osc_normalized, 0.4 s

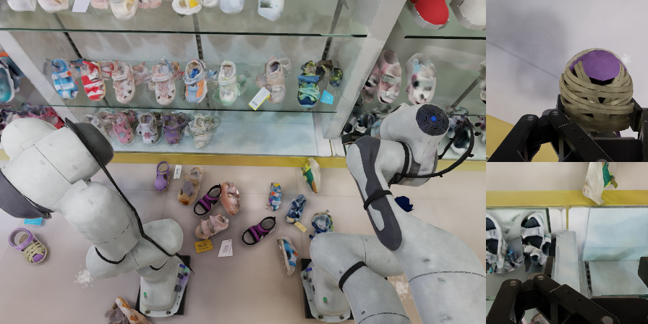R 347 -364 405, 48 0 -87, 1 100 0, 88. L 312 688 132, 7 4 -100, -50 87 1, 62. Camera -192 9 1108, 54 1 -84, 3 -100 0

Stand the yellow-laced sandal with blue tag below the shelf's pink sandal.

[0.000, 0.000, 0.000, 0.000, 0.000, 0.000, -1.00, 0.099, -0.274, 0.064, -0.008, 0.007, -0.369, 0.49]
